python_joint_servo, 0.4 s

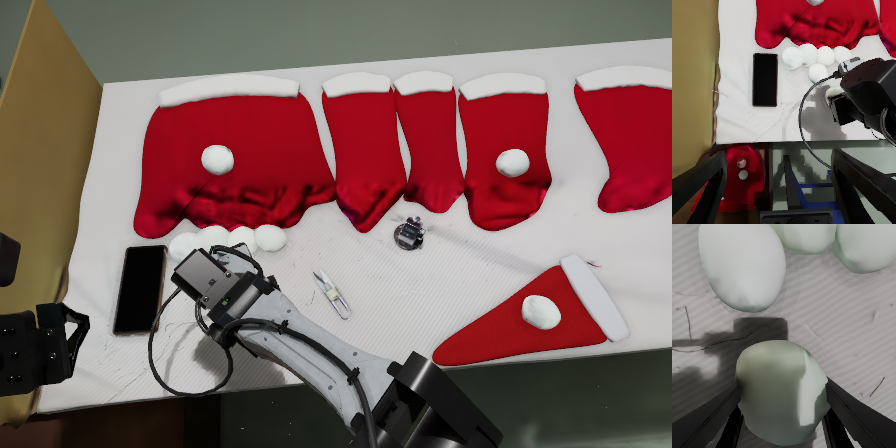R joints 46 128 99 -44 12 25, 365 105 41, 34 7 -94, 33 -94 5, 54. L joints 13 78 99 -84 7 11, 279 275 320, 48 -1 -88, 1 -100 2, 80. Camera 151 -14 748, 45 -4 -89, -10 -99 -1
right.servo_j([0.810, 2.230, 1.719, -0.765, 0.202, 0.430])
right.gripper.move(0.054)
left.servo_j([0.231, 1.355, 1.734, -1.463, 0.122, 0.191])
left.gripper.move(0.080)

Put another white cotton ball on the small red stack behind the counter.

right.servo_j([0.560, 2.086, 1.753, -0.767, 0.139, 0.258])
right.gripper.move(0.049)
